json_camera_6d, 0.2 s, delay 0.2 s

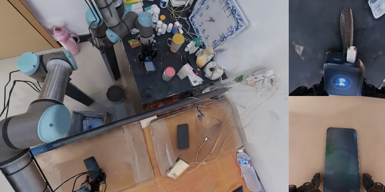R -319 497 835, -25 -25 93, 90 -41 14, 82. L 27 -238 929, 8 56 83, 95 -30 11, 62. Camera 1041, 8 -25 -96
{"right": {"position": [-0.319, 0.497, 0.835], "rotation": [-0.345, -0.880, -0.327, 0.903, -0.406, 0.138], "gripper": 0.082}, "left": {"position": [0.027, -0.238, 0.929], "rotation": [-0.308, -0.775, 0.552, 0.948, -0.296, 0.114], "gripper": 0.062}}

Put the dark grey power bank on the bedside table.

{"right": {"position": [-0.319, 0.497, 0.835], "rotation": [-0.345, -0.880, -0.326, 0.904, -0.405, 0.138], "gripper": 0.043}, "left": {"position": [0.026, -0.238, 0.929], "rotation": [-0.308, -0.775, 0.551, 0.948, -0.296, 0.114], "gripper": 0.087}}
